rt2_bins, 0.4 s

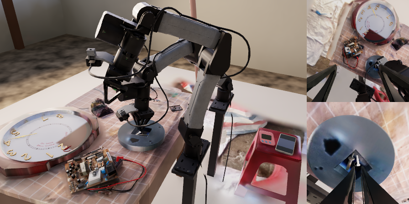R 237 202 38, 5 9 -99, 83 -56 -1, 16. L 222 394 296, 41 20 -89, 47 -88 2, 98. Camera -200 939 644, 39 -77 -50, -89 -45 -1

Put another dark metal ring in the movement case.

0 135 90 135 122 130 146 216 128 128 128 128 128 128 0
